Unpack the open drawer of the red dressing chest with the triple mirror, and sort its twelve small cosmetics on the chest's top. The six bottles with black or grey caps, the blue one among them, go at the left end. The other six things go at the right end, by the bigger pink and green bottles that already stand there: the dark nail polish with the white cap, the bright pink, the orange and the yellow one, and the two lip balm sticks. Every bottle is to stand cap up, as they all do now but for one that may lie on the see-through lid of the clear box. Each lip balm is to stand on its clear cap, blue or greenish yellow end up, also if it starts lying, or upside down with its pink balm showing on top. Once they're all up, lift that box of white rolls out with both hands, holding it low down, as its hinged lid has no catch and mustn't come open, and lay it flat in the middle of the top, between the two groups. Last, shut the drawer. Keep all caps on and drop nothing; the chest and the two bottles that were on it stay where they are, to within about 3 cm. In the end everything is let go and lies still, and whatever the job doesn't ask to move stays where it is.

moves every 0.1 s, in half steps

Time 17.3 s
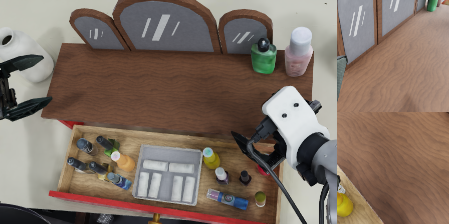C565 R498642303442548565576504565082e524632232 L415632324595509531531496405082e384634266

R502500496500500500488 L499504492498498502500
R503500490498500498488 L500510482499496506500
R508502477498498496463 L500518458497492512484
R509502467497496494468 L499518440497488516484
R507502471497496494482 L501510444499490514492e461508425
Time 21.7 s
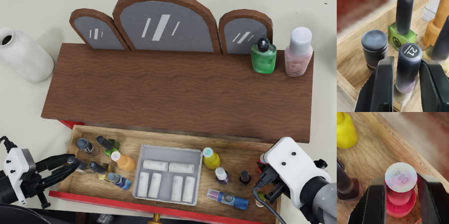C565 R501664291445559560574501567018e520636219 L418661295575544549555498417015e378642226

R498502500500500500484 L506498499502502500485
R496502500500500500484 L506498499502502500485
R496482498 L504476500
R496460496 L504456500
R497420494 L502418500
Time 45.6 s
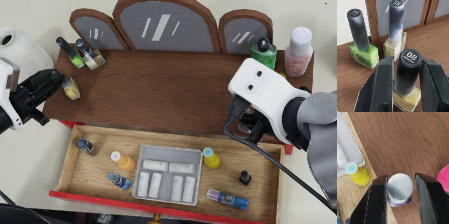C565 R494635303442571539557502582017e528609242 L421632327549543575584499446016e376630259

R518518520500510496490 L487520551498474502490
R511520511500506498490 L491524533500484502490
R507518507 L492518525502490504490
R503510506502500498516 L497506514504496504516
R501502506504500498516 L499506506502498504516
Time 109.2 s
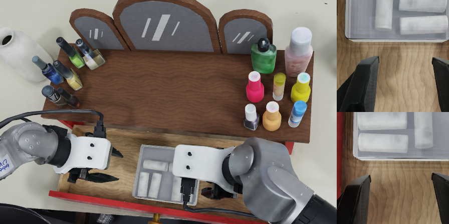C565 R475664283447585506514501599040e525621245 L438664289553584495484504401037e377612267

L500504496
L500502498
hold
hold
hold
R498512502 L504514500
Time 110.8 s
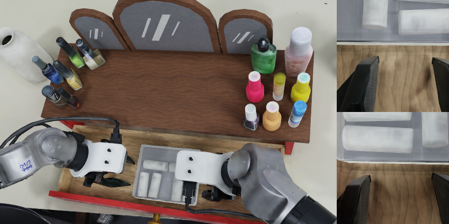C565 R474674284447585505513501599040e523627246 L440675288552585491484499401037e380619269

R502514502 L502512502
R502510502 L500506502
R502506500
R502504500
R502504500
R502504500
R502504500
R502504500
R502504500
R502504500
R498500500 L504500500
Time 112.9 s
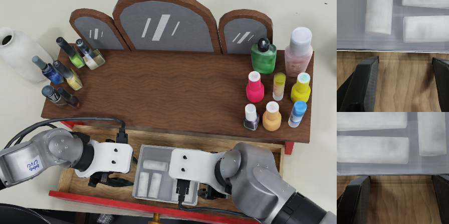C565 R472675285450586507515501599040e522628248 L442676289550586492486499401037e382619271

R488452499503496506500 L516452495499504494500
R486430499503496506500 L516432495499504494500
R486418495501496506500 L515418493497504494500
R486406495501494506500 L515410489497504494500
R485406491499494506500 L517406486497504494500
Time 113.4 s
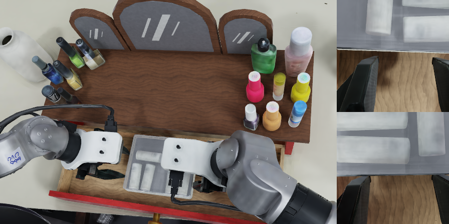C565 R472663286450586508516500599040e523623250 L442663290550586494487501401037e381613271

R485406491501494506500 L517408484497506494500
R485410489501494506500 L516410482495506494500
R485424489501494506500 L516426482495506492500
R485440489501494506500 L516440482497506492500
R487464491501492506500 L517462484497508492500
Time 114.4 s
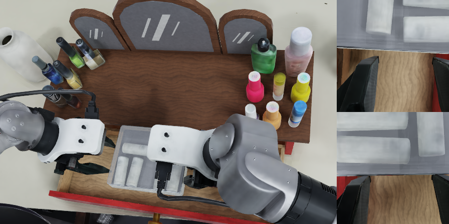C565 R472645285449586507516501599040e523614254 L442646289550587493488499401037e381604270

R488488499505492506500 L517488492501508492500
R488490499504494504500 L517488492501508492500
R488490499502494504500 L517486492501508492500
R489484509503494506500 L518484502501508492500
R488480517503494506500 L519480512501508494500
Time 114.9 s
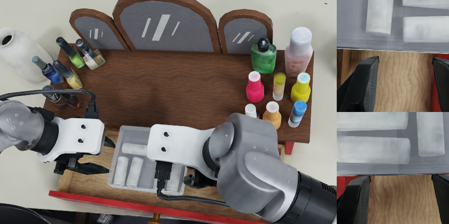C565 R472644285450586507516502599040e523613254 L442646289550586493488498401037e381604271

R490482547505494506500 L520482544501508494500
R492486569504494504500 L522486566501508494500
R490490565502494504500 L520490562501508494500
R492492567502494504500 L518488565503508494500
R492494571502494504500 L520488568503510494500
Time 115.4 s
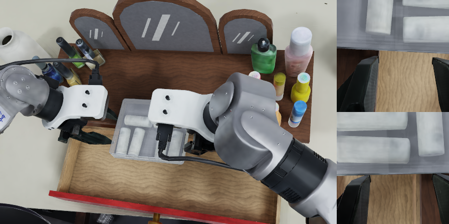C565 R473644299449586507517502599040e519612260 L443645302550586492488497401037e387605276

R493492577504494504500 L521486574505510493500
R493496579504496504500 L519490577503510494500
R495498581504496504500 L519492579503508494500
R494496565504496504500 L516492563503508494500
R492500545504494504500 L514496543504506496500
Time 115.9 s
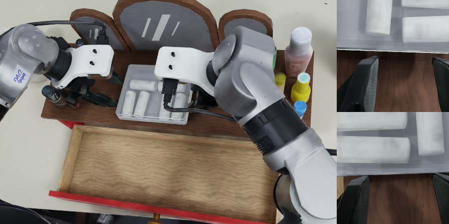C565 R474646314449586508518502598040e511612268 L444647318551585491486498401037e398608282

R489504529504494504500 L514502527504508496500
R490506517502494504500e489492509 L513506515504506496500
R487504509504494504500e494490505 L515506507504506496500
R492504501503494506500 L508512499
R500508498503496506500 L500514500
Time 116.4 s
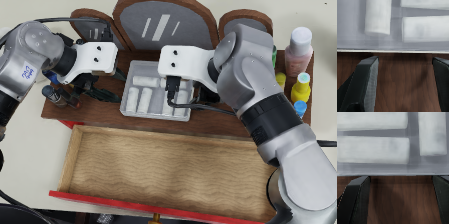C565 R474650317450586507516502599040e509612270 L444650321551585490484498401037e401610283

R506492497503496506500 L494498501
R512478499 L490480505
R508430499 L492432505
R500386500 L498388504
R496406500 L502410502
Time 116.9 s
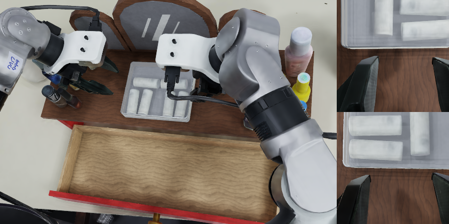C565 R475641317449585508514499599040e510608269 L443642321552585490481500402037e401606283

R500456498 L502458500e504470498
R502488498 L500490498
R500488500 L504492498
R498488500 L504494500
R498488500 L506490499
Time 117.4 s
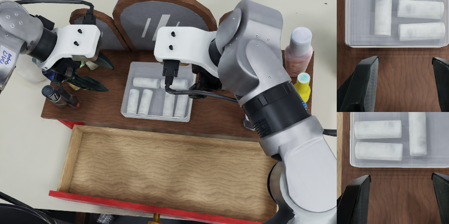C565 R476637317448585507515501599040e509605270 L442638321552585490482499402037e402603283

R498488500 L506492499
R498492500 L504494500
R498496500
hold
hold
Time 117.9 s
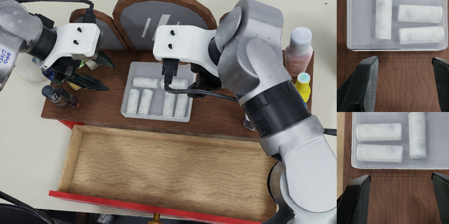C565 R475636317447585507514501599040e510605269 L443637321552585490482500402037e401602283

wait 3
R497502490500502502500 L493486495500496500500
R494506480500504504500 L485472489500494498500
R487512467501506508500 L476452480498490498500
R480516458501508510500 L474440474498488496500
R480512462503506508500 L478446476498490496500
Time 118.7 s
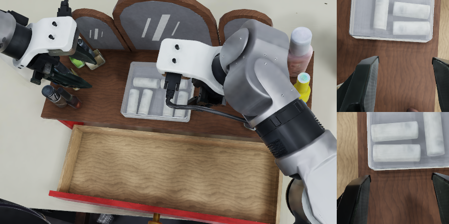C565 R475638312444583510519501598040e514607266 L438629319554584494489501401037e396598280

R475512450503508512491 L473452470497488494500
R474514440503512516491 L465452467499482490500
R471518428504514518495 L458444462501476488500e443468449
R473506450505508512500e525510464 L475464470499484492500e464474461
R475506450505508512500e523510462 L476498474499482488500
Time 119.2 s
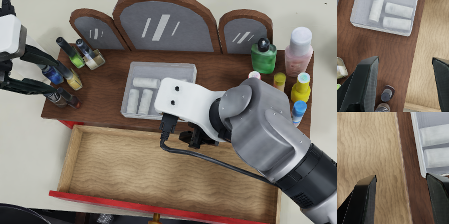C565 R471641300438576518529501596032e522612255 L430616313560580504504503400037e385592270

R475514442505512516500 L468530477499476484500
R475524424504510520493 L459540474504468478500
R477516426508508519493 L467544471508468473500
R483516429510504521500 L473548470508470473500
R488518431512502521500 L475544472509472471500
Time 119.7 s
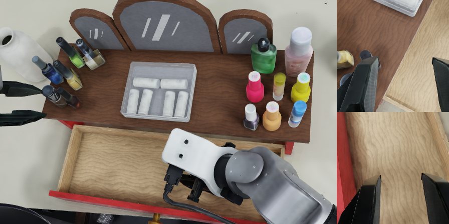C565 R469649283431568524538505592025e528615239 L419626308569569524531502405037e373597254

R494518434516498523500 L476542474511470471500
R496514438520494522500 L470544475509468471500
R501516442522492522500 L476540478510472473500
R501516440524490520500 L476536482508476477500
R505520439522492518500 L476534484506478479500
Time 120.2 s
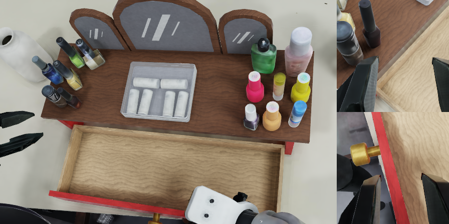C565 R470655268420553530537504593025e527616218 L412635303572553545552501415037e370596240

R507538445517494514500 L483526488503484486500
R507556447513494513500 L489516491501490492500
R502552456505494510500 L493510495500494496500
R499548472498496504500 L495510494
R499546488492496503500 L495508494
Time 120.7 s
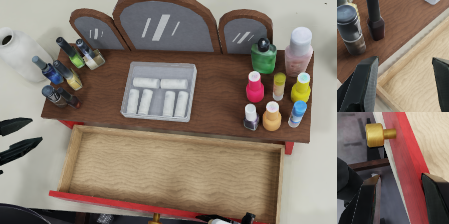C565 R471661264415541533534494594025e523624208 L410637303572548550557500418037e370596238

R505548506488506501500 L495508494
R510546517486516499500 L496508496
R514546527482528500500 L496508496
R517544533478536500500 L498504496
R520544538476544502500
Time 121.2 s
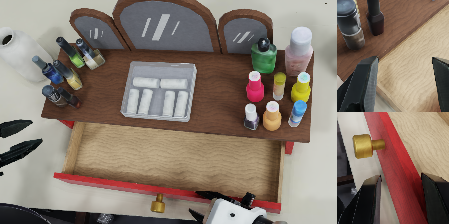C565 R471661275418533547546490588025e521631211 L410638302572548550558499419037e370596237

R520544546478548504500
R523546552480550504500
R523548552480550504500
R522548546480550502500
R522550542480548502500
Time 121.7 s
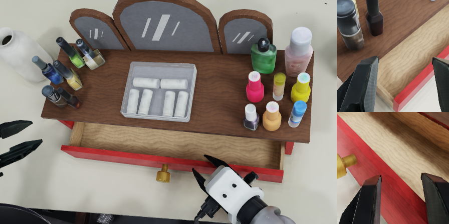C565 R474660290434526570571493570025e517639214 L410637302572548550558499418037e370596237

R521552530480540500500
R518552522480534500500
R515552513480522498500
R513552509480516496500
R510554501480508496500
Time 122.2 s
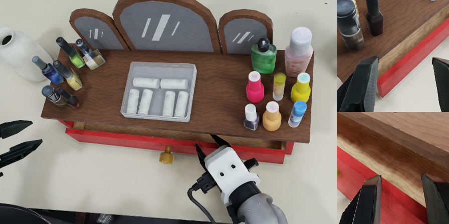C565 R477660300449522583585496553025e513644218 L410637302572548550558499418037e370596237

R510554497478506496500
R507554489478504496500
R507554483478504496500
R506554479478504498500
R506552477478504496500
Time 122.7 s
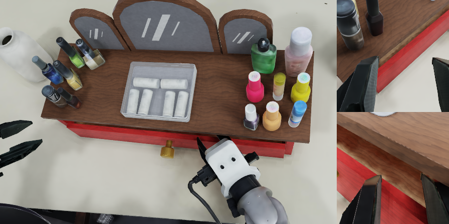C565 R477660303450522584585495552025e513645220 L410637302572548550558499418037e370596237

R503550466478504496500
R502546456478504496500
R499528440478502496509
R494514434480500496509
R493506442482500498505
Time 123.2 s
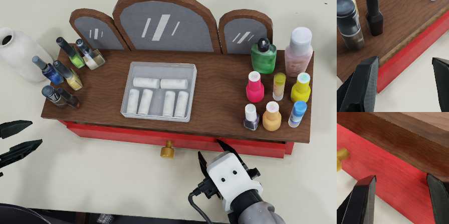C565 R478661297453528583586496550032e514642215 L410637302572548550558499418037e370596237

R488490459488498501518
R486472473496498502517
R486470477498498504509
R488480479
R490484481
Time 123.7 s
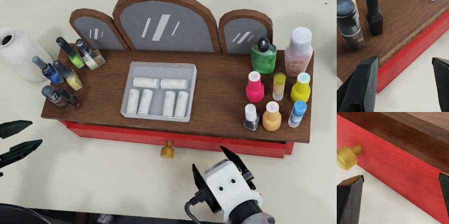C565 R478658292453533582587498550050e516639211 L410637302572548550558499418037e370596237

R490486481
R490488481
R490486481
R490488481
R491494485
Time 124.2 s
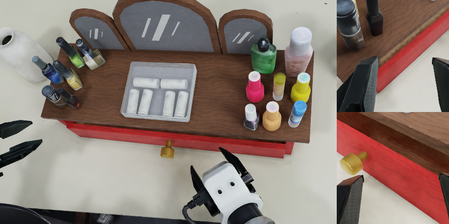C565 R478654290453533582587498550050e517637210 L410637302572548550558499418037e370596237

R491500487e506488495
R491504489e506490495
R491504487
R491506489
R491506489
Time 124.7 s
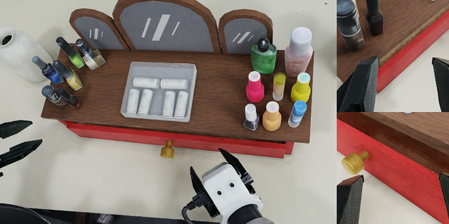C565 R478654289453533582587499550050e518636210 L410637302572548550558499418037e370596237

R491504491
R495502492
R498500496
hold
hold
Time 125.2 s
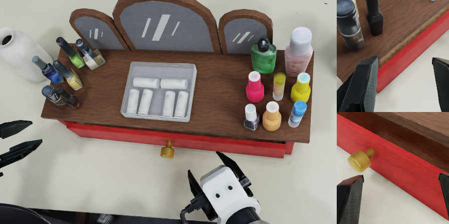C565 R477655288452533581586500551050e517636210 L410637302572548550558499418037e370596237

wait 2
R500510504500500500494
R501520508500500500494
R505536516500500498481
R508546517500500498484
R506546518500500498491
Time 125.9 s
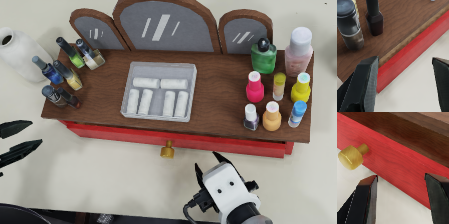C565 R477659291453532582587500550030e516639211 L410637302572548550558499418037e370596237

R505542514
R503532510
R505526508
R503522508
R503520508
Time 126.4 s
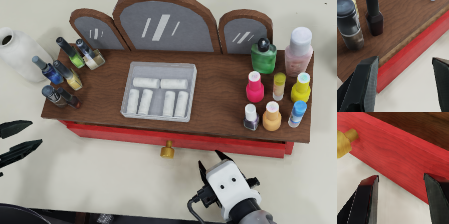C565 R478665293453533582587500550029e514642213 L410637302572548550558499418037e370596237

R503520508
R505518508
R503516508
R502512504
R502506502
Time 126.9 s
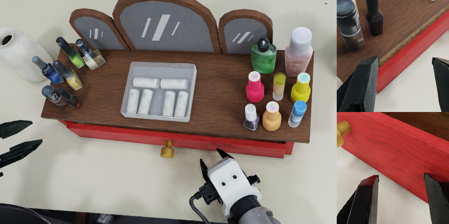C565 R478668295453533582587500550029e513643215 L410637302572548550558499418037e370596237

hold
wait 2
R503502506
R503502512
R503502516
R505504516
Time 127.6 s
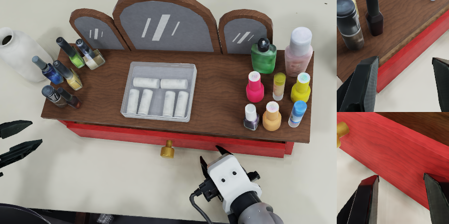C565 R478668296452533581586499551028e513643216 L410637302572548550558499418037e370596237

R506502518
R505502516
R505502516
R505502514
R507500515
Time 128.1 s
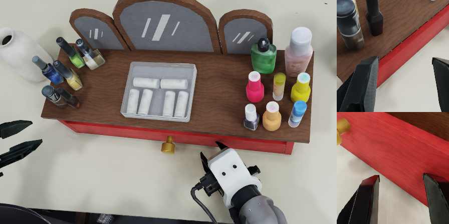C565 R478669298450534580585500553028e513644218 L410637302572548550558499418037e370596237

R508496519
R510496523
R500500500500500500500
R500500500
hold
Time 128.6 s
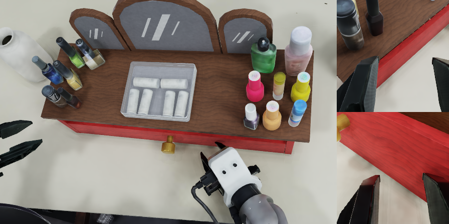C565 R477670298450535579585501553027e513644219 L410637302572548550558499418037e370596237

hold
hold
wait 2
R499494492
R496490482
R493474463500498500508
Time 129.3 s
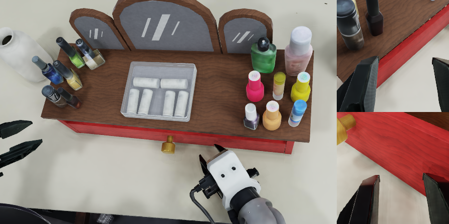C565 R477669296450535579585501553029e514643217 L410637302572548550558499418037e370596237

R492458453500498500508
R491436449500498500519
R490422453500500502516
R491442471500500502508
R493470487
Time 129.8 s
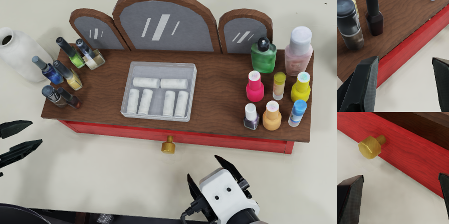C565 R476657288450534579585500553049e517636210 L410637302572548550558499418037e370596237

R498494496
R500502496
R500504496
R500504496
R500504498
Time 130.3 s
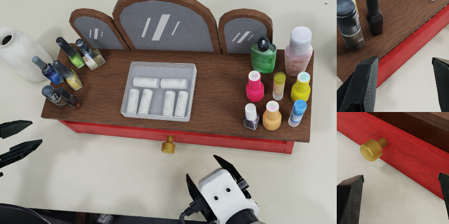C565 R476657287450534579585501553049e517636210 L410637302572548550558499418037e370596237

hold
hold
hold
hold
hold
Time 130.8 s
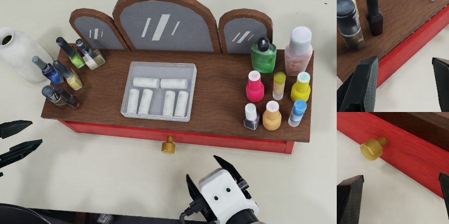C565 R476657287450535579585501553049e517636210 L410637302572548550558499418037e370596237

hold
hold
hold
hold
hold
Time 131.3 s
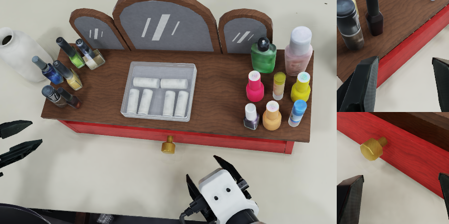C565 R476657287450535579585501553049e517636210 L410637302572548550558499418037e370596237

done
